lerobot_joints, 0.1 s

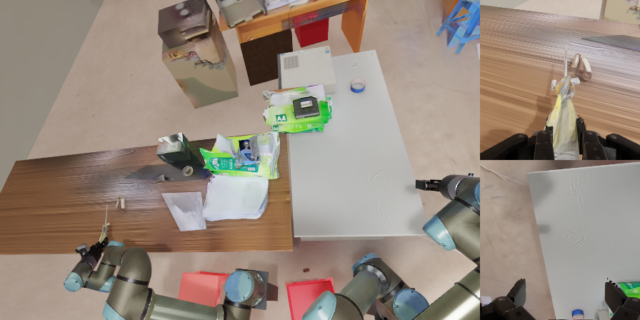R joints 44 -126 111 -96 -70 -41, 377 -374 425, 47 0 -88, 1 100 0, 87. L joints 173 -40 76 -158 -131 228, 139 1123 102, 70 31 -64, 40 -92 0, 26. Camera -21 18 1359, 45 27 -85, 12 -96 -24
{"right_j1.pos": 44.0, "right_j2.pos": -126.1, "right_j3.pos": 111.0, "right_j4.pos": -96.3, "right_j5.pos": -70.4, "right_j6.pos": -40.9, "right_grip.pos": 100, "left_j1.pos": 173.2, "left_j2.pos": -40.1, "left_j3.pos": 76.3, "left_j4.pos": -158.2, "left_j5.pos": -131.4, "left_j6.pos": 227.8, "left_grip.pos": 30}

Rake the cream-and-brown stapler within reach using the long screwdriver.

{"right_j1.pos": 44.0, "right_j2.pos": -126.1, "right_j3.pos": 111.0, "right_j4.pos": -96.3, "right_j5.pos": -70.4, "right_j6.pos": -40.9, "right_grip.pos": 100, "left_j1.pos": 171.6, "left_j2.pos": -44.0, "left_j3.pos": 82.6, "left_j4.pos": -161.7, "left_j5.pos": -130.7, "left_j6.pos": 226.1, "left_grip.pos": 0}
